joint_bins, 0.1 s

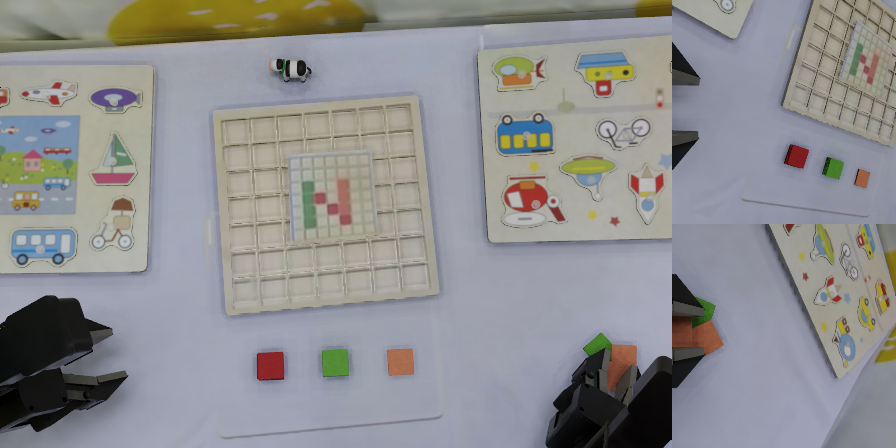R joints 51 -20 16 -128 -37 5 -55, 188 -267 21, 58 -40 -71, -57 -83 -1, 24. L joints 39 24 8 -138 -35 30 -76, 219 220 71, 17 -48 -86, -94 -34 0, 35. Camera 158 5 837, 23 -1 -97, -4 -100 0

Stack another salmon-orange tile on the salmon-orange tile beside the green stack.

130 126 127 122 126 133 125 40 128 128 128 128 128 128 128 84
